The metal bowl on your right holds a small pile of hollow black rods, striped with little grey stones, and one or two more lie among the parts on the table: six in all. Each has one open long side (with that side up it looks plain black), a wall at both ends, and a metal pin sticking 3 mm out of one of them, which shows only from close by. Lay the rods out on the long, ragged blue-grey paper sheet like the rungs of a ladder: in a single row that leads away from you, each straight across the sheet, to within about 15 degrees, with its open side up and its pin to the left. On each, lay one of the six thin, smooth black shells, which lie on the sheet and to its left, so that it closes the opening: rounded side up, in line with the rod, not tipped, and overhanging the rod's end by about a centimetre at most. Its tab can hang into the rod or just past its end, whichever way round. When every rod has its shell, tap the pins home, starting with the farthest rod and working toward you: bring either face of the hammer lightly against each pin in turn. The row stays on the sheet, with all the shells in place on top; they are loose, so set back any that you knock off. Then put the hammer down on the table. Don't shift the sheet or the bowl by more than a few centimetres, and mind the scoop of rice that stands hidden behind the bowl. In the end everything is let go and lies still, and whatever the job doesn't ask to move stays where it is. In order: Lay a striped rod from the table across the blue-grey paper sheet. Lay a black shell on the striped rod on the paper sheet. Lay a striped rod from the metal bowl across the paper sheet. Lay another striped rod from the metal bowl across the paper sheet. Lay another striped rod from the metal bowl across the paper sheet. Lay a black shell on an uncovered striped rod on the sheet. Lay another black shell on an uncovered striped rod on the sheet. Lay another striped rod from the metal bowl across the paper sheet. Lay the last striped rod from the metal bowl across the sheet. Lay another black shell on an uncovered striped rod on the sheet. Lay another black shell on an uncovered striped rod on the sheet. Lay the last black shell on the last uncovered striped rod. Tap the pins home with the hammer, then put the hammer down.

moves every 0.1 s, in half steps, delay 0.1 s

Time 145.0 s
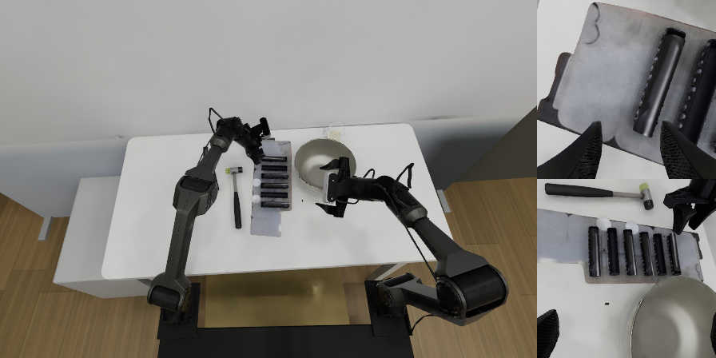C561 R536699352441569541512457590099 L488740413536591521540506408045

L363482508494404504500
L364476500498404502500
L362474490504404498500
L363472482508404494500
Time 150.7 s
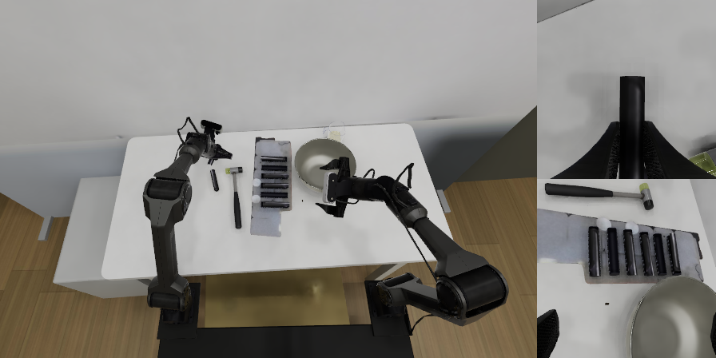C561 R536699352441569541512457590099 L451740411505592540593510466018

L611496477488594509500
L613492473492596506500
L614486469496596502500
L614482465498596498500
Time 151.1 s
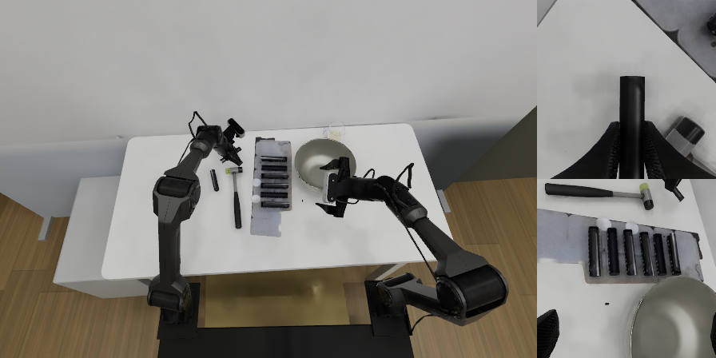C561 R536699352441569541512457590099 L470739408520594527558511419018

L614478459500596496500
L612474455504596492500
L606484457504582492500
L598494460504566490500
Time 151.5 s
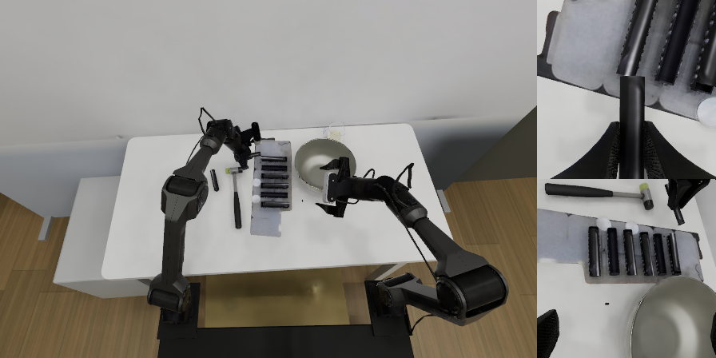C561 R536699352441569541512457590099 L486735404534593516510513401018

L577508472500540492500
L557516481498520494500
L535512488496508496500
L518506491
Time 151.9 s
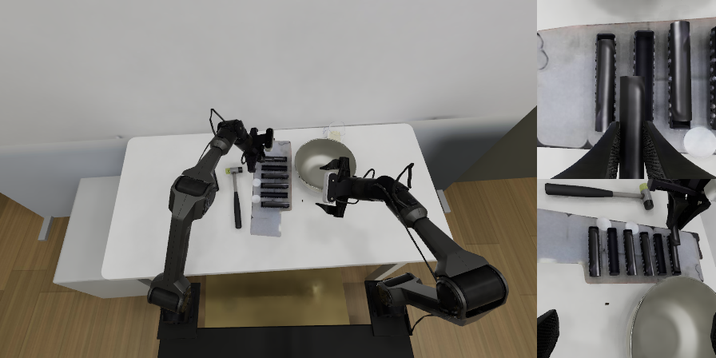C561 R536699352441569541512457590099 L495737401538592511495514401018

L512498493
L510496492
L510496492
L510496492
L510496492
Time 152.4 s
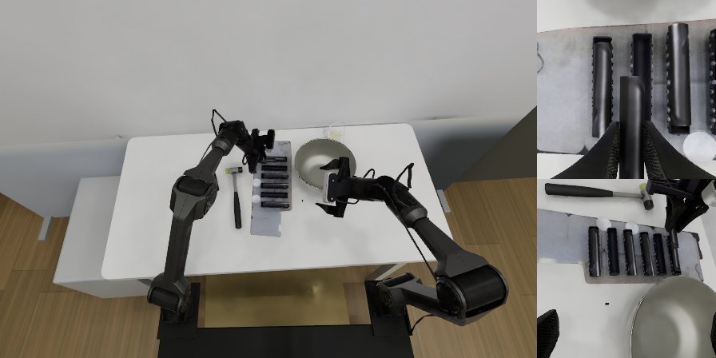C561 R536699352441569541512457590099 L496738401539592510495514401018

L510496494
L506498496
L504500496
L502500496
